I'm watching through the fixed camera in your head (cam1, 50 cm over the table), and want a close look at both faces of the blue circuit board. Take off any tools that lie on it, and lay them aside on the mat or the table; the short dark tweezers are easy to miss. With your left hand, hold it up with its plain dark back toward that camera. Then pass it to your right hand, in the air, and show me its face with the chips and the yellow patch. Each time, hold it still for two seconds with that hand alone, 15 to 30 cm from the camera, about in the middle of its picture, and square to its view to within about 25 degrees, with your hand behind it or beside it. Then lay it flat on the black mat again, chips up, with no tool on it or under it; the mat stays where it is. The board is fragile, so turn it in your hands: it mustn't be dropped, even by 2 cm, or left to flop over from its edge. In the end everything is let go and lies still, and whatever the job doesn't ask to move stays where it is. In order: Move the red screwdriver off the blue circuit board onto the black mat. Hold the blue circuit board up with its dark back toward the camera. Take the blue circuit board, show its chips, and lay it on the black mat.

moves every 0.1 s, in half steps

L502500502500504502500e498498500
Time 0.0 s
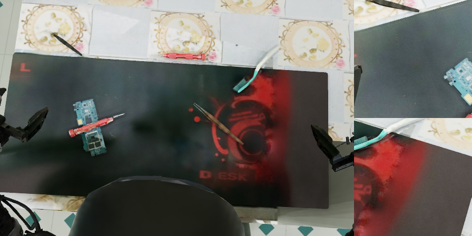C580 R567653276472560575595506530082e556638211 L434654288534560572591498459082e439641218

L510502505500512506500e488492501
L521506511501526512500e476484501
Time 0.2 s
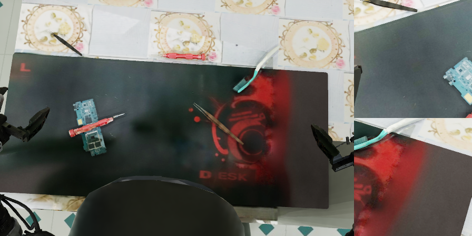C580 R567653276472560575595506530082e556638211 L435654288535561571590500455082e438641218

L537510514501542518500e464474502
L549516513499552520500e456466504
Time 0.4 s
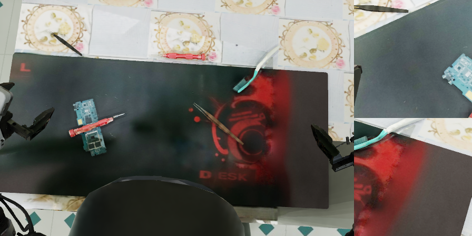C580 R567653276472560575595506530082e556638211 L438655289540564566583505444082e435638218

L558524507497560518500e452458507
L562532497497560512500e452452509
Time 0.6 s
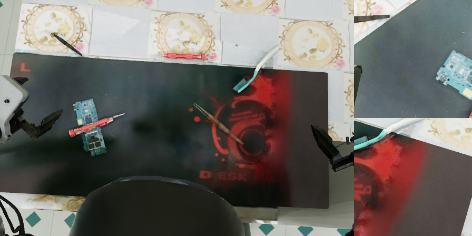C580 R567653276472560575595506530082e556638211 L443658290547568557571510430082e430634218

L559538485494558508500e452446509
L555542473492554502500e456442510
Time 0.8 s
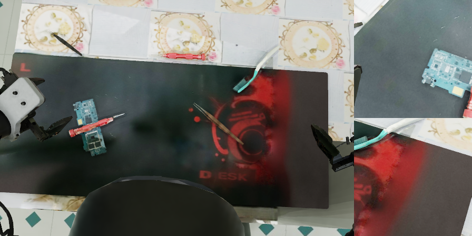C580 R567653276472560575595506530082e556638211 L448661288553571546557510419082e426629219

L542540466490546501500e459438514
L528538458490536497500e467440514
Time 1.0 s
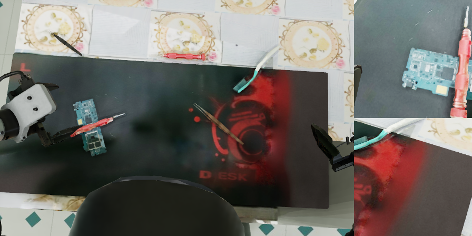C580 R567653276472560575595506530082e556638211 L451665285557573538547509412082e423625220

L514534457490524495500e473444513
L502526464490514495500e479448515
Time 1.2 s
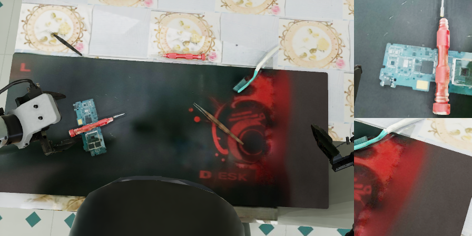C580 R567653276472560575595506530082e556638211 L452669280561574528538504407082e420619222

L495516472492508496500e485456515
L491510482496504496500e491466513
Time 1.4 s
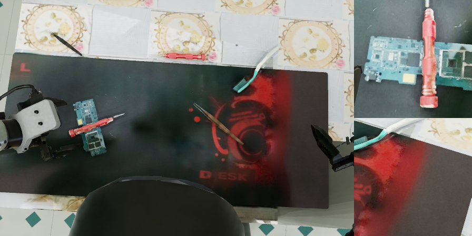C580 R567653276472560575595506530082e556638211 L452670277562575525535502406082e419615223

L489504491e494478508
L492500500e496488504
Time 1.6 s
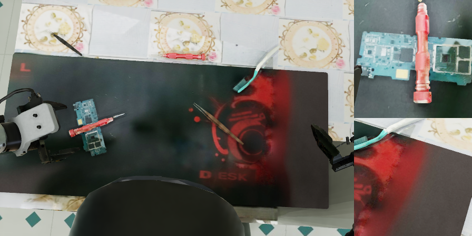C580 R567653276472560575595506530082e556638211 L452671275563574523534500406082e418613223

L496496504
L496494506
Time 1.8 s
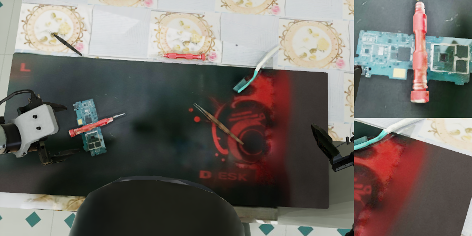C580 R567653276472560575595506530082e556638211 L452672275563574523534500406082e418613223

L496494508
L496494508
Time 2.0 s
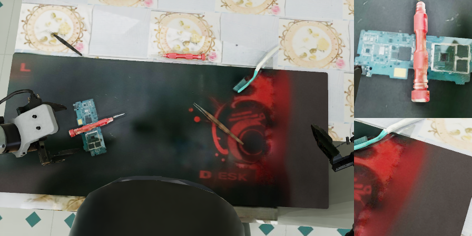C580 R567653276472560575595506530082e556638211 L451672275563574523534500406082e418613224

L496494506
L496496506
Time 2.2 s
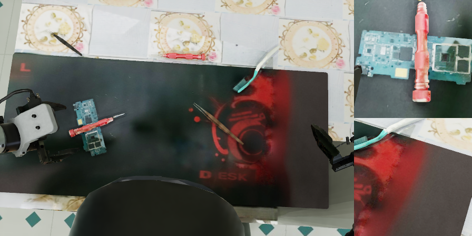C580 R567653276472560575595506530082e556638211 L451671276563574524535500406082e418613224

L496496504
hold
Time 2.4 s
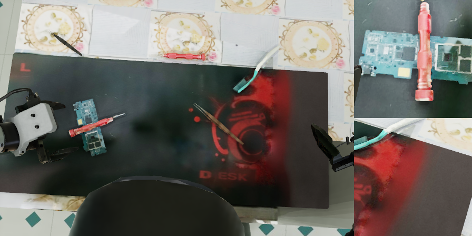C580 R567653276472560575595506530082e556638211 L451671276563574524535501406082e418613224

hold
hold
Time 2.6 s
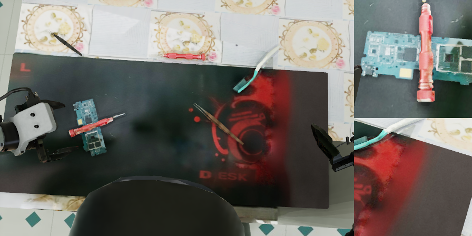C580 R567653276472560575595506530082e556638211 L451671276563574524535501406082e418613224

hold
L508514502498498500460
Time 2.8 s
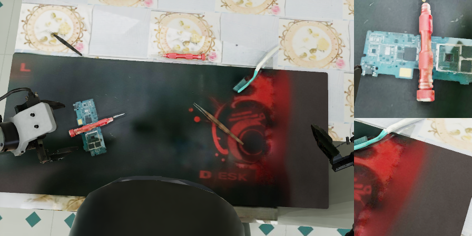C580 R567653276472560575595506530082e556638211 L451671276563574524535501406075e418613224

L518528505498498500460
L526546505498498502467
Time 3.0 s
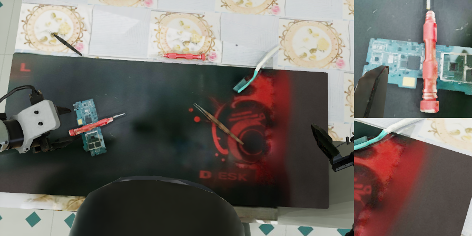C580 R567653276472560575595506530082e556638211 L453671278564573526536501407049e418614224

L526560501496500504486
L520560499496500504495
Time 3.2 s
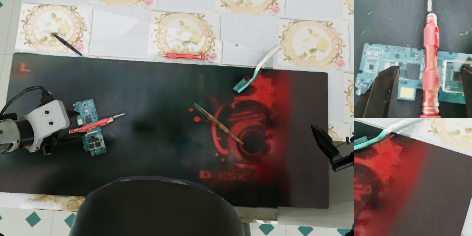C580 R567653276472560575595506530082e556638211 L456677279563573526537501407036e420619226

L514558495494500504500
L506548492
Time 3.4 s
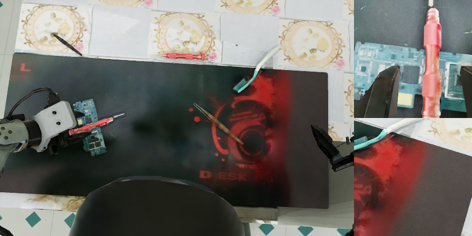C580 R567653276472560575595506530082e556638211 L456680279563573526537500407035e421622226

L504538494
L502524494500504502491
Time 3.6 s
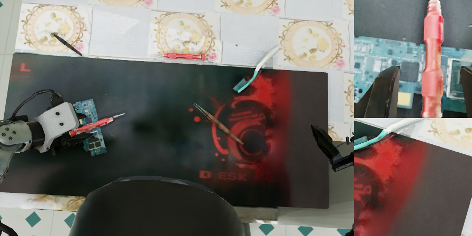C580 R567653276472560575595506530082e556638211 L456684279562574525538500407033e422624227

L504514494500504500491
L506506496500504500495
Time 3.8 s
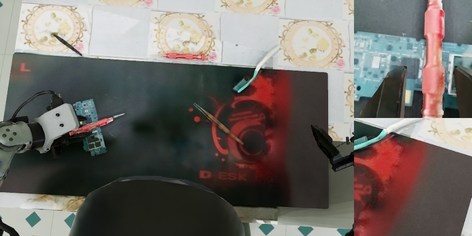C580 R567653276472560575595506530082e556638211 L456685278562574525538500407027e423624227

L508504498
L508502498
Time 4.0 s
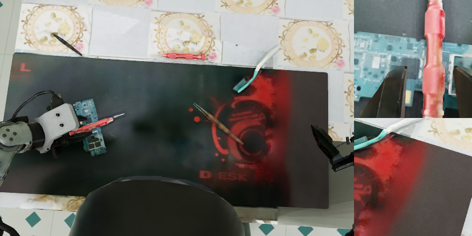C580 R567653276472560575595506530082e556638211 L456685278562574525538500407027e423624227

L508502498
L506502498500502500473
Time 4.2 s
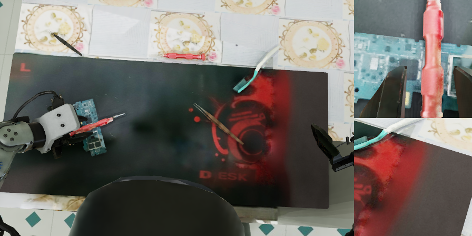C580 R567653276472560575595506530082e556638211 L456685278562574525537500407027e423625227

L504500498500502500473
L502500500500500500486
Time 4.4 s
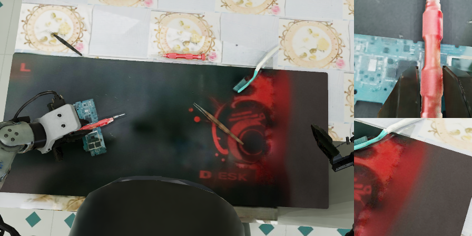C580 R567653276472560575595506530082e556638211 L457685278562574525537500407013e423625227

L502500500500500500487
L502500500500500500487
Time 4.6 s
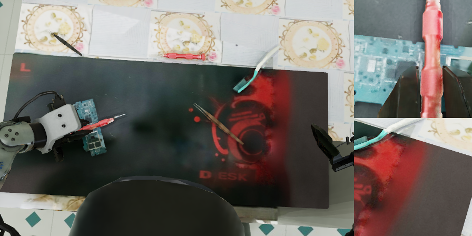C580 R567653276472560575595506530082e556638211 L457685278562574524537500407013e423625227

hold
hold
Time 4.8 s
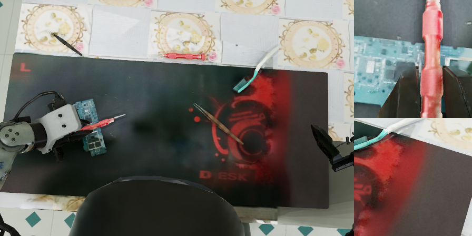C580 R567653276472560575595506530082e556638211 L457685278562574524536500407013e423625227

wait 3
L494482500500492500490
L488464501500482500490
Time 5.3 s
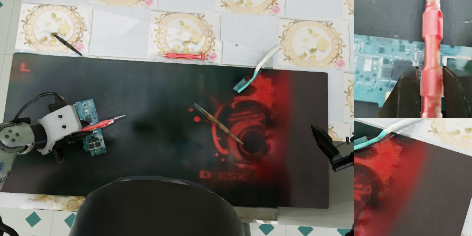C580 R567653276472560575595506530082e556638211 L457685277562575524537500407013e423624226

L478456503500460500490
L475454511504444498490
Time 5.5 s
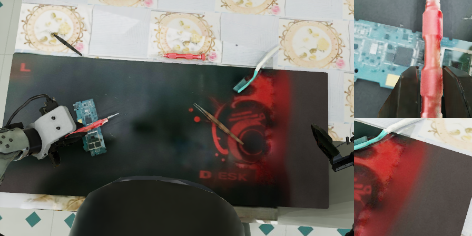C580 R567653276472560575595506530082e556638211 L454682276557576532549499413013e420620222

L467462512504432498490
L463468514506426498490
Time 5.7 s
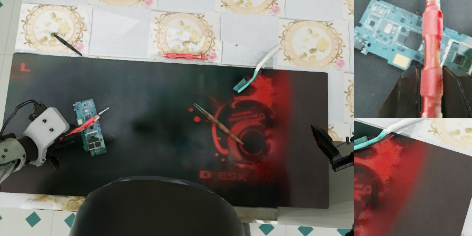C580 R567653276472560575595506530082e556638211 L450679277549576543566499425013e420617218

L461476516506424500490
L461484512504422500490
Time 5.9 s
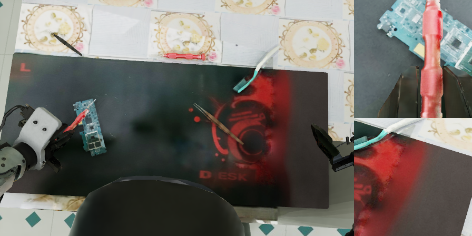C580 R567653276472560575595506530082e556638211 L446678278538575554582501442013e420616214

L456492508502422500490
L456500500502422500490
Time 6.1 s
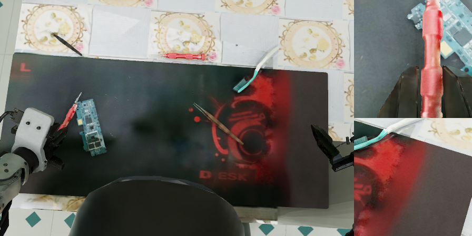C580 R567653276472560575595506530082e556638211 L443677279527575561591501458013e421617211

L458510498500428500490
L458516496500432500490
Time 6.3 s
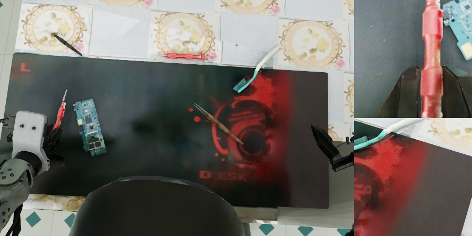C580 R567653276472560575595506530082e556638211 L438678279509574567599501485013e424621207

L466526494498448500490
L476530495498462500490
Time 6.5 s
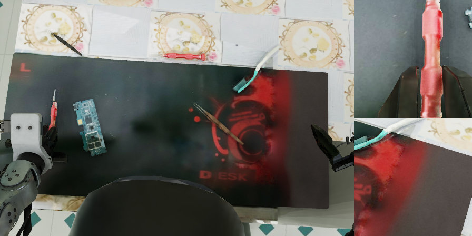C580 R567653276472560575595506530082e556638211 L435680280499574568600501500013e426625206

L486534493496480500490
L491532490498490500490
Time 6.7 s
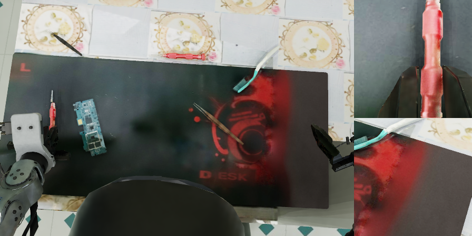C580 R567653276472560575595506530082e556638211 L434682280496574567600500505013e428627206

L494524492
L496518494
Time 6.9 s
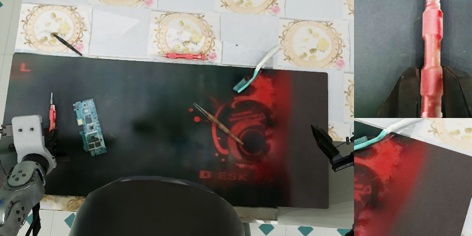C580 R567653276472560575595506530082e556638211 L434685279495574567600501507013e429628206

L498512496498500502522
L498506496498500502522
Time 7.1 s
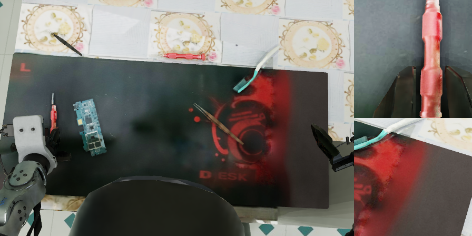C580 R567653276472560575595506530082e556638211 L434685279495574567600501507024e429628206

L498504496498500500517
L498504494
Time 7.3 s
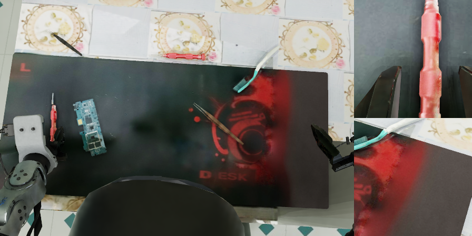C580 R567653276472560575595506530082e556638211 L434685279495574567600501507034e429628206

L498504494
L498504494
L498504494
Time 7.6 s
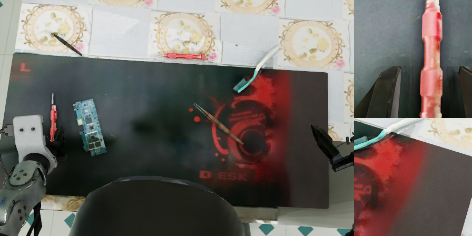C580 R567653276472560575595506530082e556638211 L434685279495574567600501507034e429628206

L506478494500498502500
L512452493502496502500
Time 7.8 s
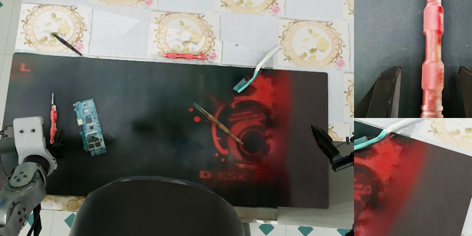C580 R567653276472560575595506530082e556638211 L434685278494575566600501507034e429628206

L546430492510488501510
L574426490516482499510
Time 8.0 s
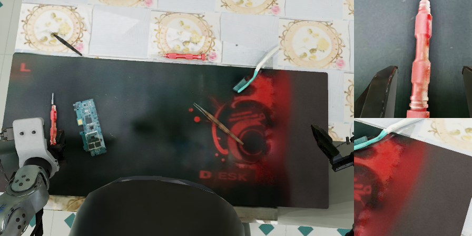C580 R567653276472560575595506530082e556638211 L437678277490573568599503512040e429626203

L595448483518476499517
L603470476518476501512
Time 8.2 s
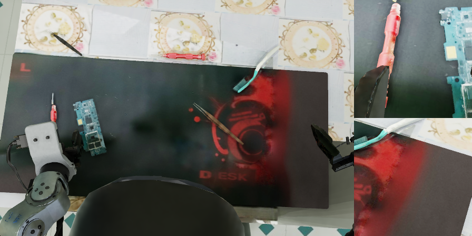C580 R567653276472560575595506530082e556638211 L445675275485570570598501520051e434629200

L583494482516480505517
L565506488514488503512
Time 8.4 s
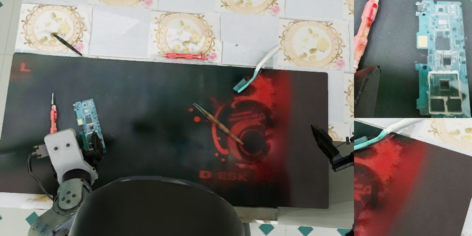C580 R567653276472560575595506530082e556638211 L451674273479566572596501527062e440633198

L538508494508496502507
L518504495
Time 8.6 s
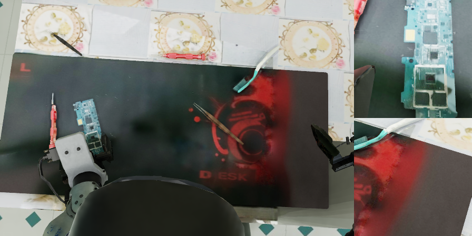C580 R567653276472560575595506530082e556638211 L454675273478564573596501528065e442634198

L510498499
L508498500
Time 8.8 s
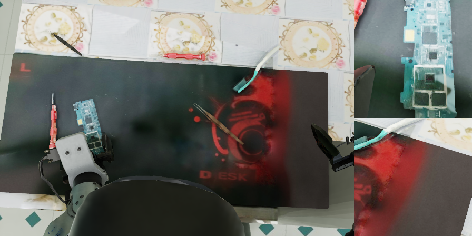C580 R567653276472560575595506530082e556638211 L454675273477564573596501528065e442634198

L508498500
L506498500
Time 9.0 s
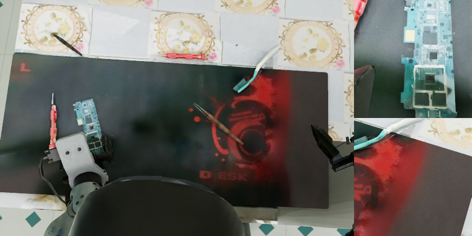C580 R567653276472560575595506530082e556638211 L454675273477564573596501528065e442634198

L506498500
L504498500
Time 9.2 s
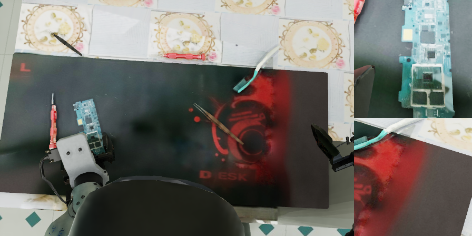C580 R567653276472560575595506530082e556638211 L454675273478564573596501528065e442634198

hold
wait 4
L498516508
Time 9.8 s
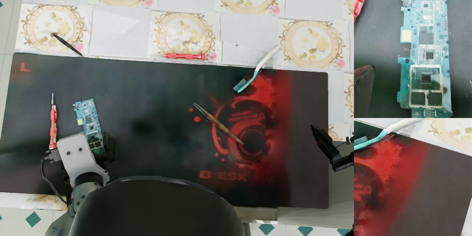C580 R567653276472560575595506530082e556638211 L455675273478564574596501528065e443635198

L497534514
L497552514
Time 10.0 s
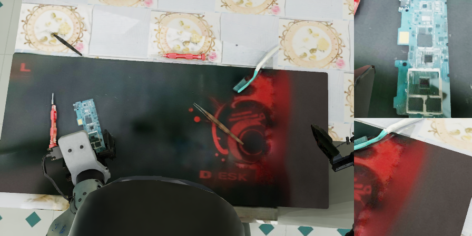C580 R567653276472560575595506530082e556638211 L454677274478564574596500529065e443636199

L497558510
L496548506
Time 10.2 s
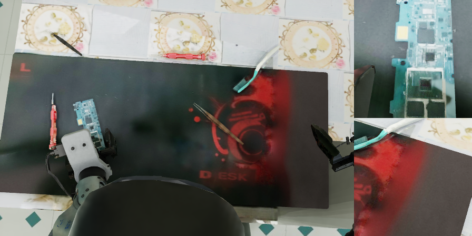C580 R567653276472560575595506530082e556638211 L454681275478564574596500529065e444637200

L498540502
L498528500500500500495
